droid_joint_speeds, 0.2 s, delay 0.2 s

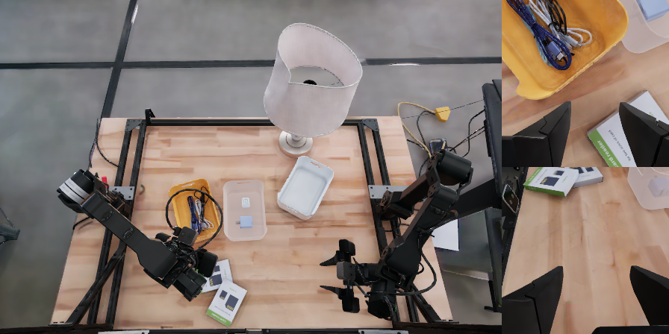R joints 61 87 45 -23 43 57, -218 -204 103, 5 77 -64, 100 -8 -2, 55. L joints -40 105 77 -68 -23 -108, -144 177 107, 36 -20 -91, -38 -93 5, 39. Camera -313 4 1036, 43 0 -90, 0 -100 0

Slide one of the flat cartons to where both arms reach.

[0.00, 0.00, 0.00, 0.00, 0.00, 0.00, 0.30, -0.39, 0.39, 0.25, 0.73, -0.04, 1.11, 0.48]
